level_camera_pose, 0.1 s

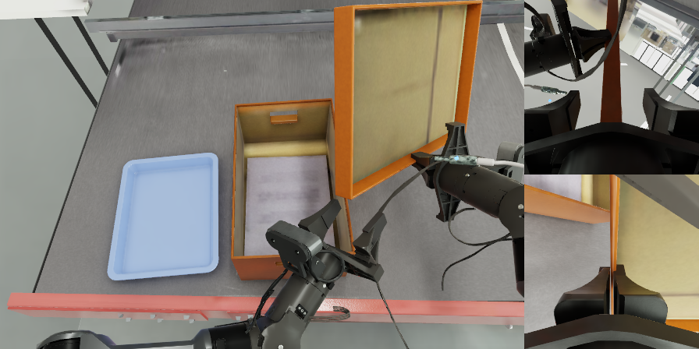R 241 566 359, -30 59 75, -2 -79 61, 3. L 106 532 242, 59 -5 80, -70 47 55, 74. Camera 867, -6 85 52, 100 7 0
R560641340470559575498421561003 L527633310559495580430547555074

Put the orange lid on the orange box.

R560639341469556577499419558000 L524627310556485581429543557075
